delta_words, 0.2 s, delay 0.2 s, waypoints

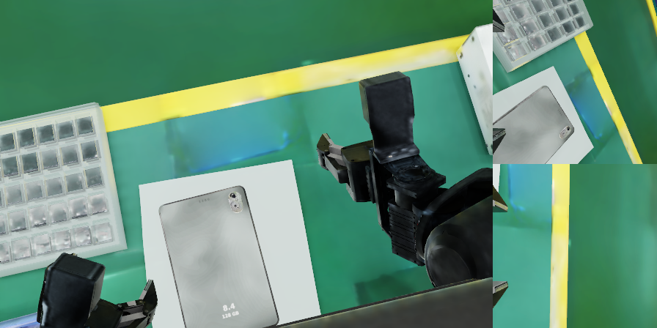R 142 788 236, -14 78 61, 97 0 23, 70. L -165 783 61, 18 73 66, 95 5 -32, 92. Camera 907, 0 97 25, 100 0 0

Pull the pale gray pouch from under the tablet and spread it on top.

R left 20 down 20 near 50 tipnear 4 cw 1 tipright 1 close 20 L right 18 down 4 away 4 tipnear 3 cw 8 tipleft 2 close 8
